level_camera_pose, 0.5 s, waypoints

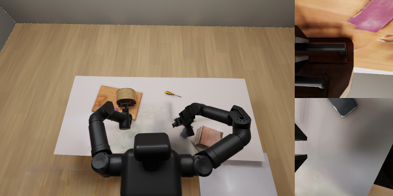R 200 1184 279, -29 95 -8, -91 -30 -28, 24. L -215 1296 485, -6 53 85, -4 -85 52, 23. Camera 1375, -2 92 40, 100 2 0
R550796320471595492409470472024 L446824371494553585496415552023

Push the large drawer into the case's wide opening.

R550796320471595492409470472025 L447812358494553585496415553023
